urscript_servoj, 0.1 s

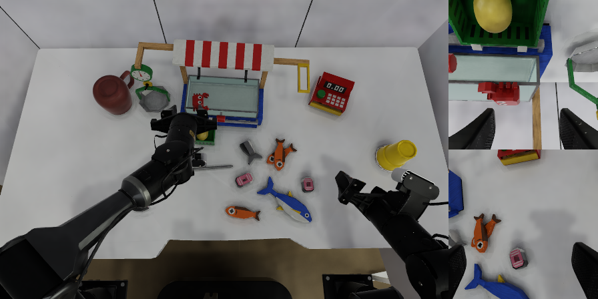R joints 6 45 -33 -1 37 33, 238 -283 168, 70 8 -71, -27 -89 -37, 90. L joints -41 104 -73 64 36 94, 433 84 126, 78 0 -63, 0 100 0, 53. Camera 127 2 757, 31 -1 -95, -2 -100 0
servoj([0.1089, 0.7803, -0.5845, -0.0249, 0.6524, 0.5791]) # right
rq_move(26) # right
servoj([-0.7149, 1.8188, -1.2695, 1.1220, 0.6286, 1.6450]) # left
rq_move(120) # left

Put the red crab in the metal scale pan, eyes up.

rq_move(28) # right
servoj([-0.7387, 1.8437, -1.3098, 1.1431, 0.6542, 1.6150]) # left
rq_move(118) # left
